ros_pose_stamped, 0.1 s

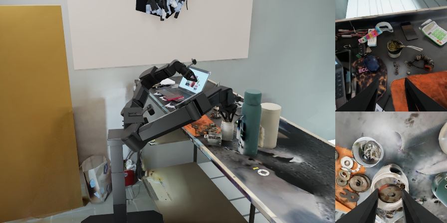R 629 -164 117, 21 13 -97, 49 -87 -1, 35. L 544 318 224, 77 0 -64, 0 -100 -1, 40. Base. Camera 76 -1732 756, 13 93 -34, 99 -13 0
right_pose: {position: {x: 0.6289, y: -0.1639, z: 0.1172}, orientation: {x: -0.960, y: -0.252, z: -0.119, w: 0.036}}
right_gripper: {position: 0.0354}
left_pose: {position: {x: 0.5441, y: 0.3181, z: 0.2236}, orientation: {x: -0.906, y: 0.000, z: -0.424, w: 0.003}}
left_gripper: {position: 0.0401}
base: {forward: 0.0000, left: 0.0000, turn_left: 0.000}

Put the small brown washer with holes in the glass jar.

right_pose: {position: {x: 0.6294, y: -0.1667, z: 0.1120}, orientation: {x: -0.961, y: -0.249, z: -0.113, w: 0.035}}
right_gripper: {position: 0.0294}
left_pose: {position: {x: 0.5440, y: 0.3179, z: 0.2236}, orientation: {x: -0.906, y: 0.001, z: -0.424, w: 0.003}}
left_gripper: {position: 0.0394}
